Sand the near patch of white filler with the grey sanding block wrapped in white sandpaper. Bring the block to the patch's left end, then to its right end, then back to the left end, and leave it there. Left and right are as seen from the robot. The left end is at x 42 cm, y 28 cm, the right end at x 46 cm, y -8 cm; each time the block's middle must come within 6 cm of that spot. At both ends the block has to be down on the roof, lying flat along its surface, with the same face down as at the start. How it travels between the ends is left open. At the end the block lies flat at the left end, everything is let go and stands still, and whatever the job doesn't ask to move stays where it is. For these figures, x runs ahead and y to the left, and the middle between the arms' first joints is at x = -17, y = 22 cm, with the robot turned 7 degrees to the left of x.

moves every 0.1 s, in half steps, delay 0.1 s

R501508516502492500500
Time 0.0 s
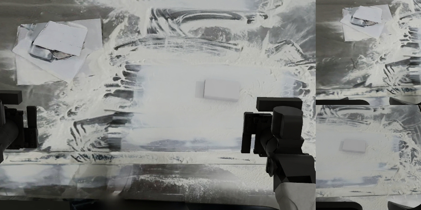C562 R568727352501566575600500499075 L416731351504568573600499496074

R501518530504484500500
R499542572510460502500
R499572606512438503500
R496602636514420503500
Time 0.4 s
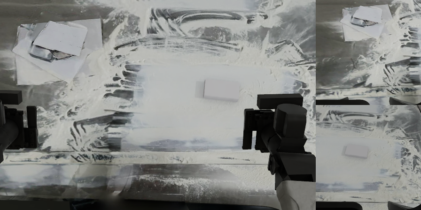C562 R568726358495561579600500507075 L416731351504568573600499496074

R488616645516406503500
R480608647522398503500
R479584653532396505500
R481558649538400506500
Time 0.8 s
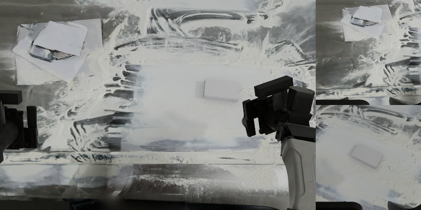C562 R569746379463560571590504544075 L416731351504568573600499496074

R482550635538406506500
R481552605532418507500
R479564573518426507500
R478572539506440508500
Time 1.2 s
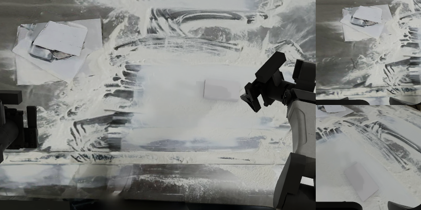C562 R568751403435546561564490576075 L416731351504568573600499496074

R481574521498450508500
R484570495490464508500
R487562485486472509500
R489556472482482511500
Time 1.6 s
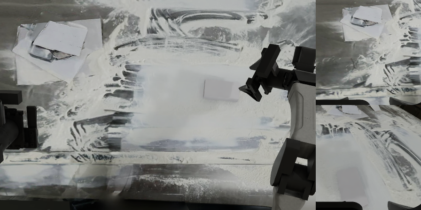C562 R566755412423542548545482587075 L416731351504568573600499496074

R491552470482488511500
R495552468480494509500
R497550474482496509500
R497550478484498507500
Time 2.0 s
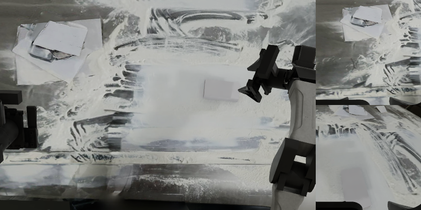C562 R565755411420541544541483590075 L416731351504568573600499496074

R499548482484498507500
R499546484486498507500
R499538486488500505500
R500518492494500502500
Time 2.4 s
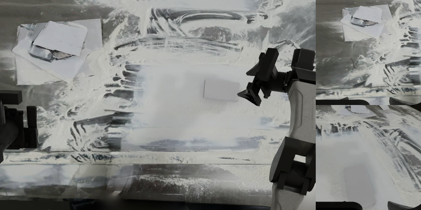C562 R565760409419542541540489591075 L416731351504568573600499496074

R498498496
R498494498
R498494498
R498492500
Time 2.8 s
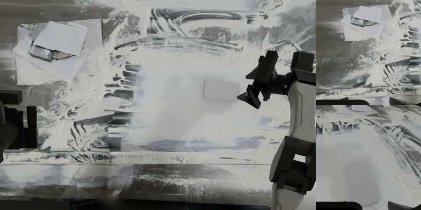C562 R565762409418542540540491591075 L416731351504568573600499496074

R498492500
R500490502
R500486504
R500482506
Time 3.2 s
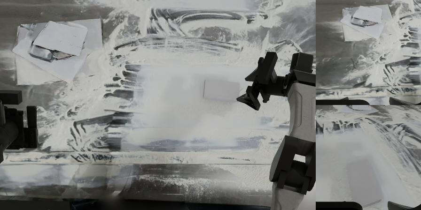C562 R565764408418542539540493591075 L416731351504568573600499496074

R500482506
R478484509506496498500
R457484514506492498500
R433488517506486498500
R411490522506482498500
R413500522504482498500
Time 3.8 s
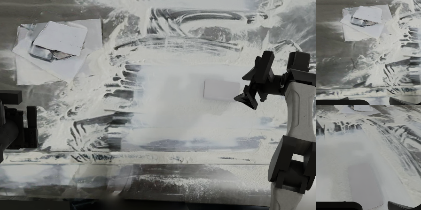C562 R561762409417542538538491592075 L416731351504568573600499496074

R429528513496486498500
R462564500488494501500
R486586493482498501500
R496590492482500501500
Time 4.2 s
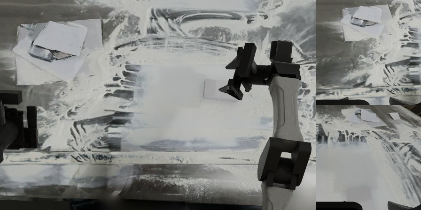C562 R549757412415540534530484594075 L416731351504568573600499496074

R500584500486502501500
R500584500488502501500
R498586502490502500500
R498578502492500500500
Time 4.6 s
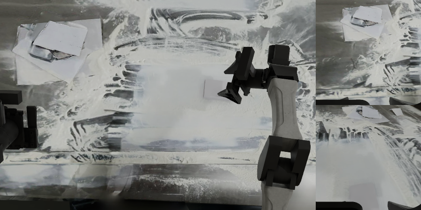C562 R549762411415541532530487595075 L416731351504568573600499496074

R500566506492500500500
R500554506494502498500
R500552506494502500500
R500546506
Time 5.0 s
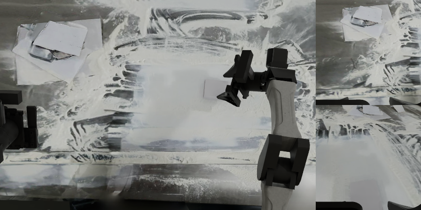C562 R549765411415541532530488595075 L416731351504568573600499496074

R500546504494502498500
R498546500492500500500
R500546498490502500500
R502540498492502500500
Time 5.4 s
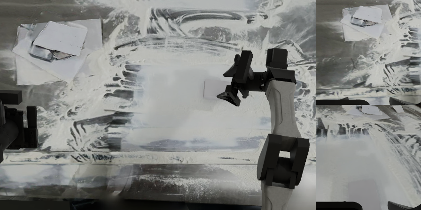C562 R549767412415541532530487595075 L416731351504568573600499496074

R500518500
hold
R502496502
R502496500
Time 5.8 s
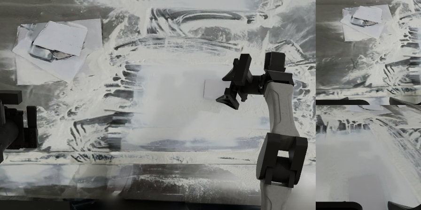C562 R549771412415541531530490595075 L416731351504568573600499496074

hold
hold
R502494500
R502492500
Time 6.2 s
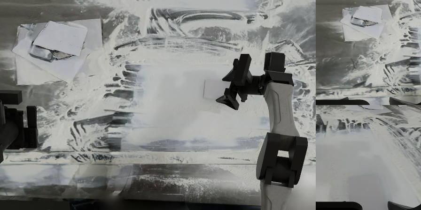C562 R549772412415542532530490595075 L416731351504568573600499496074

R500492500
R500492500
R500492500
R500492500500500500460
R500492500500500500460
R500494500500500500460
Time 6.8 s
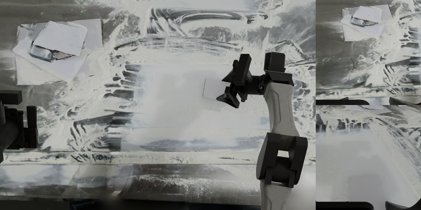C562 R549772412415542532530490595062 L416731351504568573600499496074

R500494498500500498460
R500494498500500498460
R502494498500500498460
R502468498
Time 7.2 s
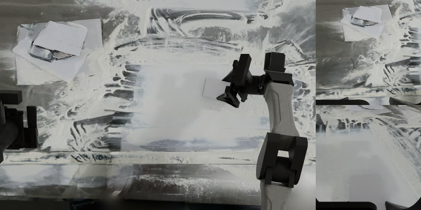C562 R549772412415542532530490595060 L416731351504568573600499496074

R502440498
R476422503500502500490
R451412514
R395436519500504504490
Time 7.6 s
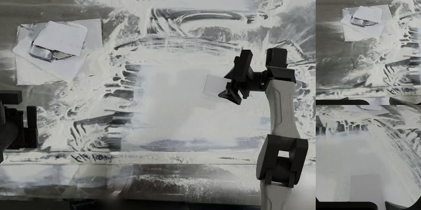C562 R550767412416544533532491594060 L416731351504568573600499496074

R343442527502506506490
R299446529506508506490
R281446534512512507490
R295452533516516507490
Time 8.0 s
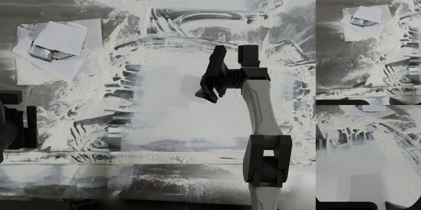C562 R527767412417547530534498594059 L416731351504568573600499496074

R319458532518520509490
R373468532518520509490
R413474530518518509490
R464480536518514509490
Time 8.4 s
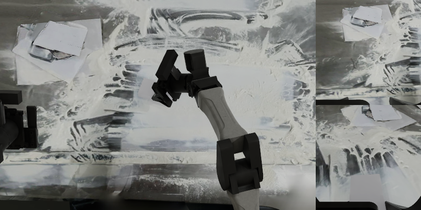C562 R497770410419548533537499593059 L416731351504568573600499496074

R490490534516510507490
R497492530516506507490
R497498522514502505490
R497498516510500506490
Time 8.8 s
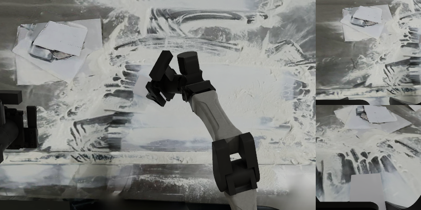C562 R494771412420546539541496591059 L416731351504568573600499496074

R497496512508500506490
R496496510508500504490
R496496510508500504490
R498496508506500504490
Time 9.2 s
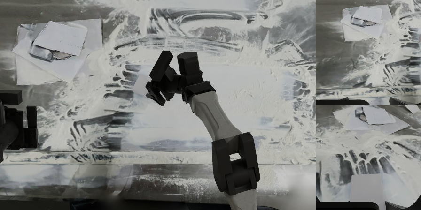C562 R494771413420545540542495591058 L416731351504568573600499496074

R498498508506500504490
R498498506
R498498504
hold
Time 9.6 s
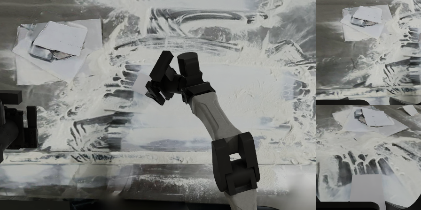C562 R494771414419543541542493590058 L416731351504568573600499496074

hold
hold
R502510500
R502518500
